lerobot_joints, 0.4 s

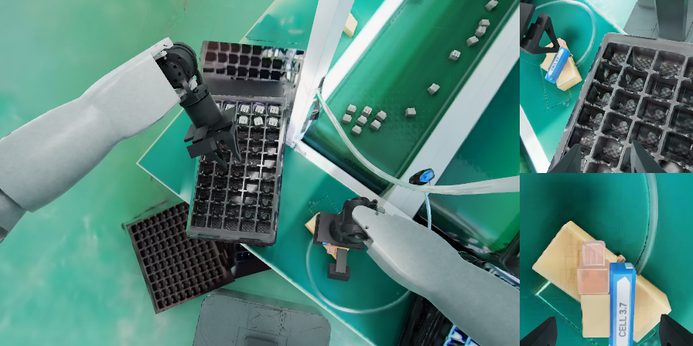R joints -56 -43 87 101 29 31 77, 457 -96 91, -13 0 -99, -3 100 1, 61. L joints 74 45 -91 -74 39 -47 92, 562 164 245, -54 -52 -66, -42 85 -32, 30. Camera 404 68 918, 20 5 -98, 19 -98 -1
{"right_j1.pos": -56.1, "right_j2.pos": -42.7, "right_j3.pos": 86.7, "right_j4.pos": 101.4, "right_j5.pos": 28.8, "right_j6.pos": 30.5, "right_j7.pos": 77.5, "right_grip.pos": 68, "left_j1.pos": 73.5, "left_j2.pos": 44.8, "left_j3.pos": -90.8, "left_j4.pos": -74.5, "left_j5.pos": 39.2, "left_j6.pos": -46.8, "left_j7.pos": 91.8, "left_grip.pos": 34}

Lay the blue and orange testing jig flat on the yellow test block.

{"done": true}
